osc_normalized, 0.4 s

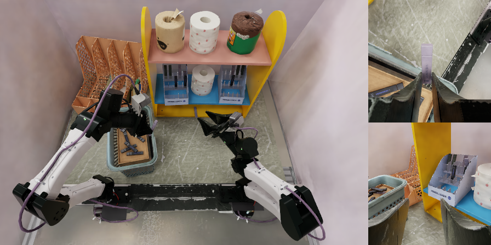R 252 -118 275, 66 65 38, 72 -69 -8, 46. L 199 102 258, 29 -77 -57, -77 -55 34, 13. Camera -178 -8 951, 51 -3 -86, -1 -100 3

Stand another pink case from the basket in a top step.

[-0.241, 0.173, 0.038, 0.008, -0.034, 0.305, -0.02, -0.028, -0.115, 0.054, -0.177, -0.129, -0.242, 1.00]
